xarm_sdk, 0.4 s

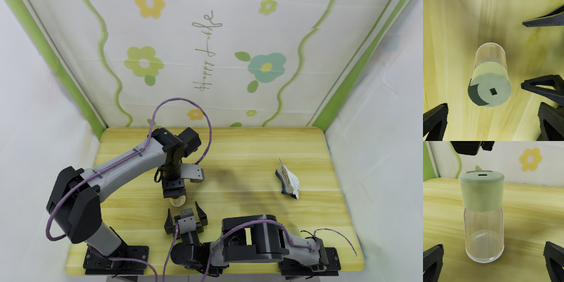R 153 106 56, 96 27 -11, 28 -96 2, 90. L 206 133 143, -2 3 -100, -98 -19 1, 80. Camera -128 24 908, 56 -2 -83, 0 -100 2
right.set_servo_cartesian([153.5, 105.8, 56.0, 167.6, -83.8, 28.4])
right.set_gripper_position(850)
left.set_servo_cartesian([206.0, 132.6, 142.6, 179.1, 2.0, -79.4])
left.set_gripper_position(763)

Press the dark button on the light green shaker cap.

right.set_servo_cartesian([153.3, 105.8, 56.0, 167.6, -83.8, 28.5])
left.set_servo_cartesian([211.8, 129.2, 114.5, 180.4, 0.1, -81.0])
left.set_gripper_position(754)
